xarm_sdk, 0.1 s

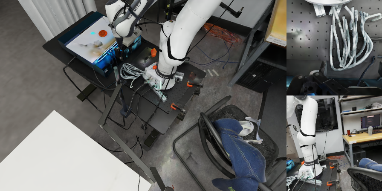R 276 54 155, -20 4 -98, -4 100 5, 88. Camera -252 569 977, 28 -37 -88, -80 -60 0
arm.set_servo_cartesian([276.5, 54.4, 154.9, 177.1, -11.2, -176.9])
arm.set_gripper_position(850)

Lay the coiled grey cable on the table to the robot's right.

arm.set_servo_cartesian([271.3, 45.9, 142.0, 177.6, -11.7, -180.6])
arm.set_gripper_position(844)
